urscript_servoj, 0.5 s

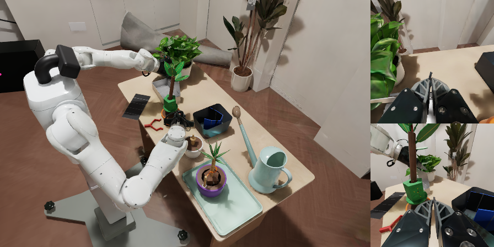R joints -62 -40 40 -98 52 7 20, 476 -27 166, 49 83 -27, 84 -53 -9, 0. L joints 46 -35 -38 -93 -80 34 27, 600 265 173, 78 -9 -62, -12 -99 -1, 0. Camera 83 -829 1082, 31 59 -74, 89 -46 0
servoj([-1.0801, -0.6908, 0.6906, -1.7151, 0.9055, 0.1303, 0.3515]) # right
rq_move(255) # right
servoj([0.8100, -0.6144, -0.6716, -1.6296, -1.4036, 0.5849, 0.4740]) # left
rq_move(255) # left

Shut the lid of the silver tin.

servoj([0.9372, -0.5173, -0.6671, -1.7658, -1.4204, 0.4796, 0.5144]) # left
